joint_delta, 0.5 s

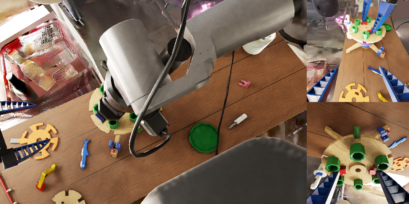R joints -112 -51 83 -113 90 -72 -20, 373 -10 286, 26 10 -96, -35 94 0, 76. L joints -83 84 -94 -81 -10 -65 15, 404 182 296, 3 -86 -51, -100 -4 1, 91. Camera 131 19 878, 32 -16 -93, -45 -89 0

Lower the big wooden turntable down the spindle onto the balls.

R526513524491545524523459 L500500500500500500500501
